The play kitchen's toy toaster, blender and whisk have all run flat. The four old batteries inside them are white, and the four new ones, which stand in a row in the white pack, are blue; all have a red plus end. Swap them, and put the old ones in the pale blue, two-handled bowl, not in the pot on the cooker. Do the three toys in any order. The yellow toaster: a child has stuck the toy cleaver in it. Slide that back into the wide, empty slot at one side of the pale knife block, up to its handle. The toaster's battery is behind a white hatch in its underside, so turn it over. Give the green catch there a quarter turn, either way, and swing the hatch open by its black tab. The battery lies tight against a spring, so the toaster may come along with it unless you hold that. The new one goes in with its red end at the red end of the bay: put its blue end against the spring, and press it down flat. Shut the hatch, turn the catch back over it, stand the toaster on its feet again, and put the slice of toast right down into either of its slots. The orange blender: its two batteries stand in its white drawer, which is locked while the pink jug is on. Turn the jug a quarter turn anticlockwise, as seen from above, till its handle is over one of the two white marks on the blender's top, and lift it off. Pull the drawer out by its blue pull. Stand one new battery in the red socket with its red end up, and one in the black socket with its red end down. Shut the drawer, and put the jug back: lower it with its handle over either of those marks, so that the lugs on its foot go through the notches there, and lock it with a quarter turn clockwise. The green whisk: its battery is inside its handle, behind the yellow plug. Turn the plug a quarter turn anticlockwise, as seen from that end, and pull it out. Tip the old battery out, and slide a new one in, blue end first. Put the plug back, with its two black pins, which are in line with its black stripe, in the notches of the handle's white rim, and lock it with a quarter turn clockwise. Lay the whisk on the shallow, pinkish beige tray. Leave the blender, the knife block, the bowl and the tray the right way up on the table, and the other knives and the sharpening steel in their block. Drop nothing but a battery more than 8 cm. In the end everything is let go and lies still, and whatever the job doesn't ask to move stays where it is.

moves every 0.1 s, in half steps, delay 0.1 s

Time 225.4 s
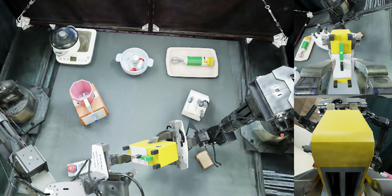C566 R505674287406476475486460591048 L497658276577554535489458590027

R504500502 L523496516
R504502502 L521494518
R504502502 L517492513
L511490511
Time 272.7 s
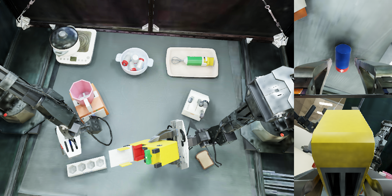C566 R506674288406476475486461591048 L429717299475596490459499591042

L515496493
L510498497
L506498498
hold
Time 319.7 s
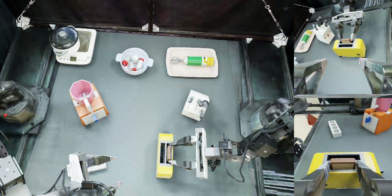C566 R521692290410543507509504600043 L485659271577553536483462591059

R501504508
R501504508
R501504508
R501504508
R499504508
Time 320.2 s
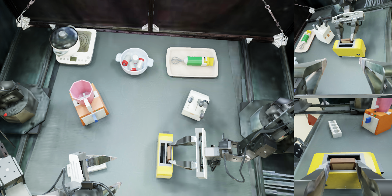C566 R521692290410543506509503600043 L485659271577553536483462591059

R499504508
R500502504500502500517
R502502498500502500517
R502500498500502500515
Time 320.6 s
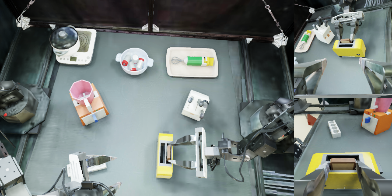C566 R521692291410543507510503599056 L485659271577553536483462591059

hold
R513474489498498500500
R525448482496496502500
R531432482496496502500
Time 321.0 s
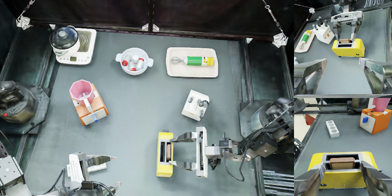C566 R523689292410543509511503599059 L485659271577553536483462591059

R533432482498494502500
R537430491
R541428493500498500500
R529450490
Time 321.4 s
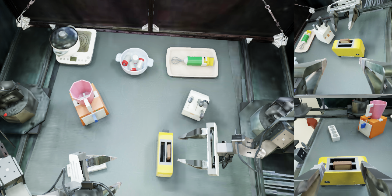C566 R528680292410544508510503599059 L485659271577553536483462591059

R513474487
R501486486
R497488484
R497486486
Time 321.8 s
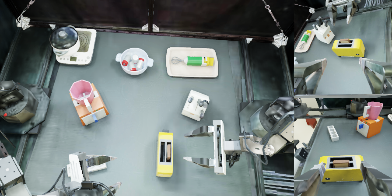C566 R531677292411545509511503599059 L485659271577553536483462591059

R499488484500494504500
R497488486
R497490490
R496492494
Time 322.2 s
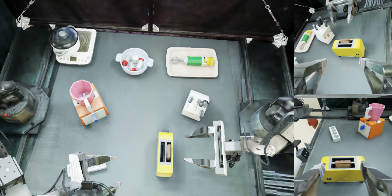C566 R531676291410544507510503600059 L485659271577553536483462591059

R498496496
R498496498
hold
hold
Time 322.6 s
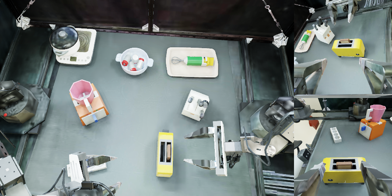C566 R531675290410543507509503600059 L485659271577553536483462591059

hold
hold
hold
hold
